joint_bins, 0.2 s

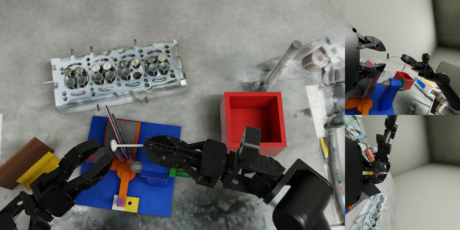R joints 10 -23 10 -142 -46 38 30, 336 47 269, 34 94 9, 89 -30 -33, 5. L joints -113 104 -149 -130 -13 -26 19, 340 154 231, 61 -79 2, -36 -30 -88, 46. Camera 156 16 993, 32 -3 -95, -9 -100 0

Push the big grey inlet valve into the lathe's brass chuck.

128 128 128 128 128 128 128 0 125 118 125 121 132 141 129 111
